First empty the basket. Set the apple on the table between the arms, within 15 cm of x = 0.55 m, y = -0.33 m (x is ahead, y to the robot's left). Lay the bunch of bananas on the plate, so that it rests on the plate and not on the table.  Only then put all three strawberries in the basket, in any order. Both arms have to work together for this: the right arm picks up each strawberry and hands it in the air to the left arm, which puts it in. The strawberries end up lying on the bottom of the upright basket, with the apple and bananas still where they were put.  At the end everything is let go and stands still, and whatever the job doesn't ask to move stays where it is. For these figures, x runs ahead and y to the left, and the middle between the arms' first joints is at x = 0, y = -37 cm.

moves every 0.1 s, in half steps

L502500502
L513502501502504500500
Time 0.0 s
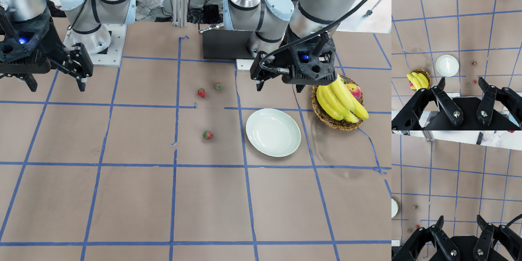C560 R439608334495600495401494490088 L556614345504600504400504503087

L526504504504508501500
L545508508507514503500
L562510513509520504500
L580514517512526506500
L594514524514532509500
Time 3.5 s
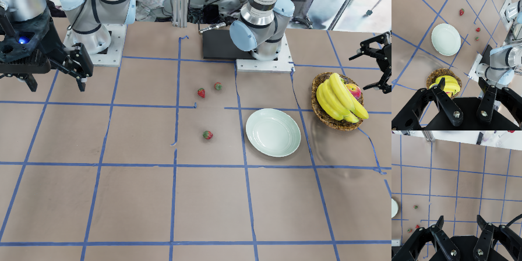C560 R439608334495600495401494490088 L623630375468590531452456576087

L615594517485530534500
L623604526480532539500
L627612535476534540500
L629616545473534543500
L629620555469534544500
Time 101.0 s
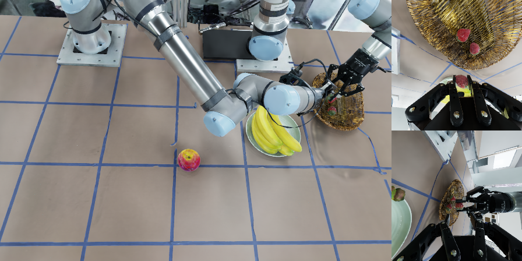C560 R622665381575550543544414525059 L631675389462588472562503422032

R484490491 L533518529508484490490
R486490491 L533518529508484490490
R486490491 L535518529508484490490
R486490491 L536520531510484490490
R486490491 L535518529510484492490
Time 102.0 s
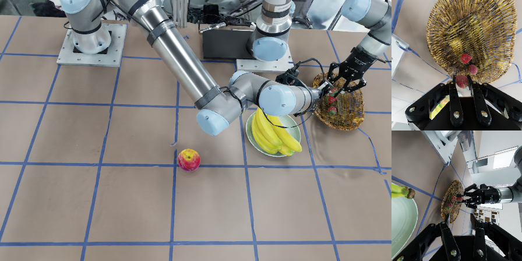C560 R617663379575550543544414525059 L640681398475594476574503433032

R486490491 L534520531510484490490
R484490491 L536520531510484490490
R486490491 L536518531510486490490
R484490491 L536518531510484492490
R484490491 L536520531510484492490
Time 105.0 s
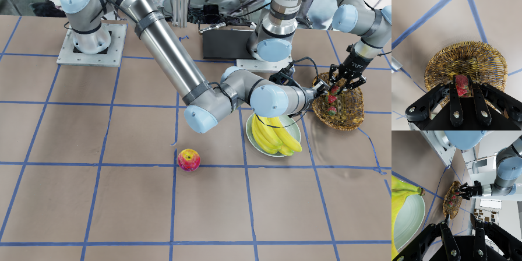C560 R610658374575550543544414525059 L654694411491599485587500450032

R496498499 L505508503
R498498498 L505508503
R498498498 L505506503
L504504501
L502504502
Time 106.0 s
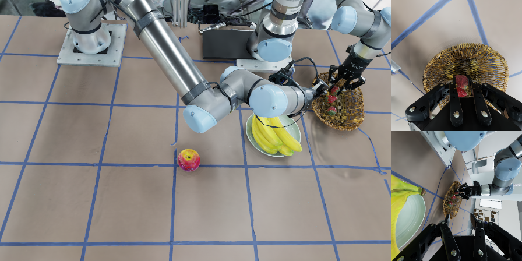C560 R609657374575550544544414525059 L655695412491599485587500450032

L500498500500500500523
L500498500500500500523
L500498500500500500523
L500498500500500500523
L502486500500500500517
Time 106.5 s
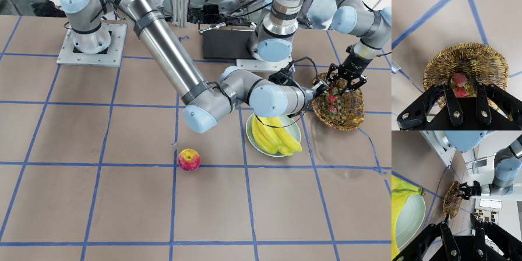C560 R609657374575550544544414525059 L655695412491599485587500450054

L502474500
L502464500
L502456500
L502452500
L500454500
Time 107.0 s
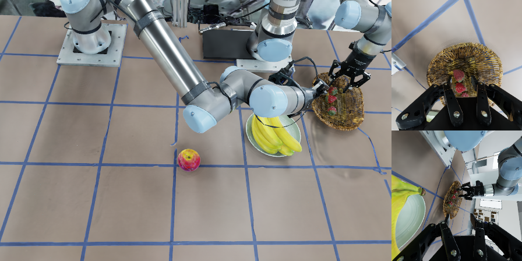C560 R609657374575550544544414525059 L655691412491599485587500450055

L500454500
L500452500
L500452500
L502450500
L502450500
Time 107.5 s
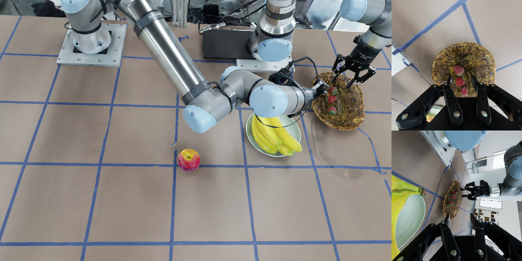C560 R609657374575550544544414525059 L655683412491599485587500450055

L502452500
L500464500
L500476500
L500486500
L500494500
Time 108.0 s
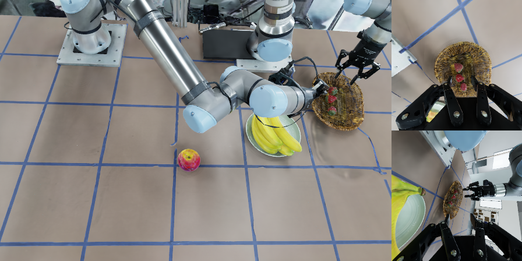C560 R609657374575550544544414525059 L655678412491599485587500450055

hold
hold
hold
hold
hold
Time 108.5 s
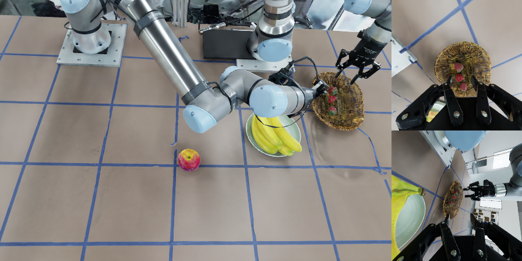C560 R609657374575550544544414525059 L655677412491599485587500450055

hold
hold
hold
hold
hold
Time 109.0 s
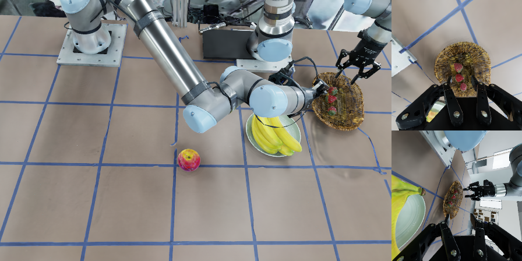C560 R609657374575550544544414525059 L655677412491599485587500450055

hold
hold
hold
hold
hold
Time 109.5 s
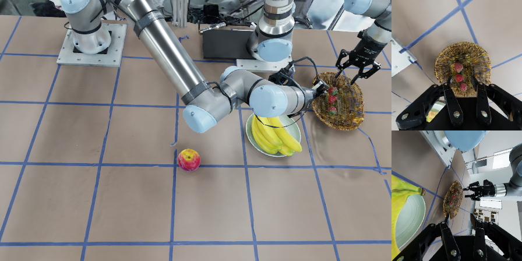C560 R609657374575550544544414525059 L655678412491599485587500450055

done
